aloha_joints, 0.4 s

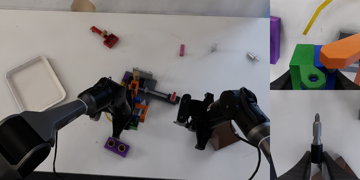R joints 13 80 -53 16 62 -67, 228 -164 151, 4 25 -97, 98 -22 -2, 14. L joints -42 107 -69 -13 52 -111, 258 42 69, -5 -17 -98, 98 -19 -1, 40. Camera -1 -14 873, 43 4 -90, 6 -100 -2
[-0.732, 1.866, -1.198, -0.228, 0.904, -1.939, 0.40, 0.221, 1.404, -0.929, 0.275, 1.082, -1.170, 0.14]

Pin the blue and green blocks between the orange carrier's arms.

[-0.721, 1.904, -1.244, -0.222, 0.916, -1.930, 0.00, 0.221, 1.404, -0.929, 0.275, 1.082, -1.170, 0.00]
